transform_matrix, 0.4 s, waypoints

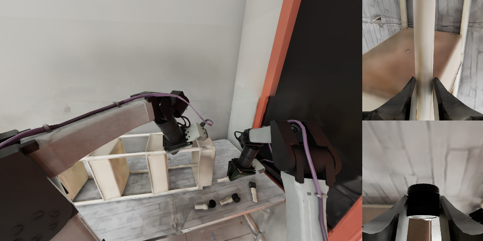R 380 -198 46, 0 19 -98, -98 -20 -4, 29. L 307 76 259, 42 -25 -87, -90 -18 -39, 15. Camera -83 10 557, 92 8 -39, 7 -100 -3
right matrix: 0.208 -0.978 0.000 0.380 -0.960 -0.204 0.191 -0.198 -0.187 -0.040 -0.981 0.046; gripper: 0.029
left matrix: 0.059 -0.904 0.423 0.307 -0.952 -0.178 -0.248 0.076 0.300 -0.388 -0.872 0.259; gripper: 0.015

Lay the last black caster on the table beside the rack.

right matrix: 0.213 -0.977 0.014 0.379 -0.960 -0.206 0.189 -0.200 -0.182 -0.054 -0.982 0.050; gripper: 0.000
left matrix: 0.057 -0.900 0.432 0.308 -0.952 -0.179 -0.249 0.073 0.301 -0.397 -0.867 0.262; gripper: 0.000
